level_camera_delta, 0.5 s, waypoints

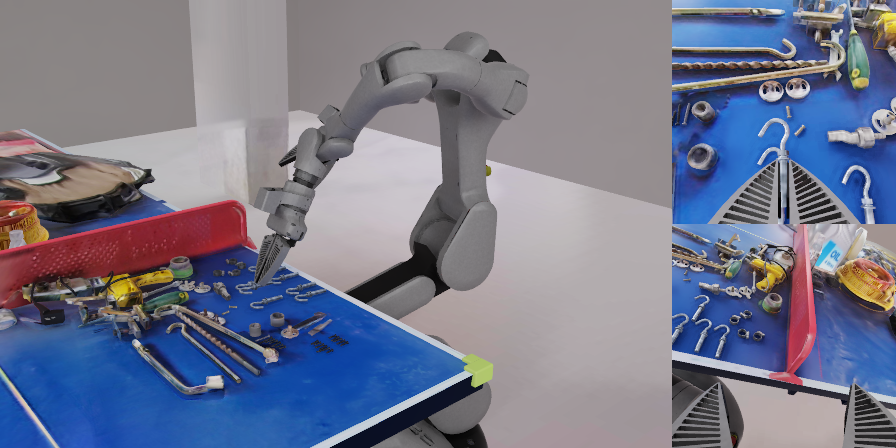R -110 599 2028, -69 66 -29, -62 -34 70, 119. L -173 730 1627, -39 87 -31, -61 0 79, 7. Camera 795, 0 34 94, 100 0 0

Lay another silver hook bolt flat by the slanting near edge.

L496529551500495500493
